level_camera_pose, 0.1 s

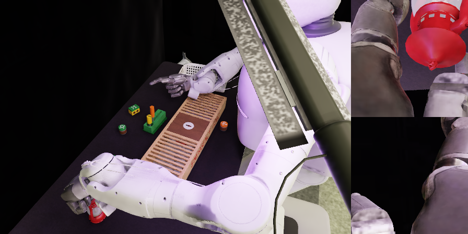R -71 661 967, -80 -5 -60, 51 -58 -64, 94, tips -64 -41 199, -64 -156 198, -26 -77 96, -5 -81 91, 14 -87 80. L -250 710 424, 3 100 3, -100 3 -2, 59, tips -49 61 200, -48 130 199, -22 72 103, -2 75 100, 16 82 88. Camera 804, 0 66 75, 100 -1 0
R482665492420495440551442436094t500500500i500500500m500500500r500500500l500500500 L437677356503600503400503498059t500500500i500500500m500500500r500500500l500500500

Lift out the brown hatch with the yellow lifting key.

L438674356503600503400503498061
